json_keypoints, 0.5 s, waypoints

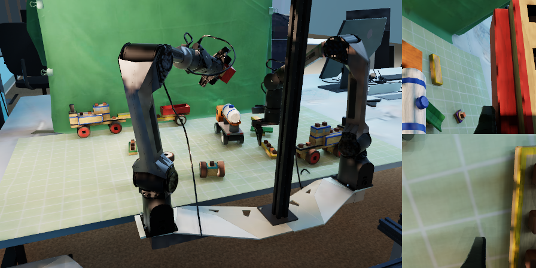R 270 -179 46, 0 0 -100, -19 -98 0, 73. L 337 -9 305, 71 -66 -25, -22 -54 81, 52. Camera -689 424 499, 88 -31 -36, -33 -94 0
{"right": {"points": [269.4, -179.3, 166.3, 278.5, -133.2, 46.5, 260.8, -224.3, 46.1]}, "left": {"points": [251.8, 70.6, 335.2, 329.0, -28.1, 334.6, 344.6, 10.7, 276.1]}}

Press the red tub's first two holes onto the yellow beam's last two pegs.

{"right": {"points": [232.6, -163.9, 270.5, 257.1, -64.3, 192.5, 220.9, -136.9, 145.1]}, "left": {"points": [159.6, 106.2, 283.1, 240.0, 16.3, 310.6, 236.4, 14.8, 250.6]}}
